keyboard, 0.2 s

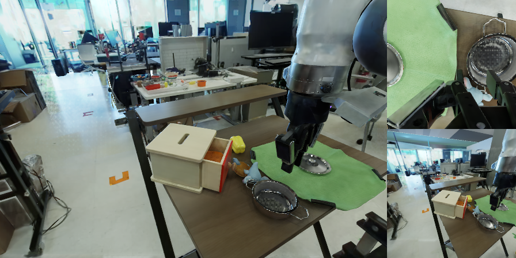R 215 270 340, 0 100 0, -80 0 -60, 36. Camera 369, -1 46 89, 100 3 0

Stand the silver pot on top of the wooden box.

> f14
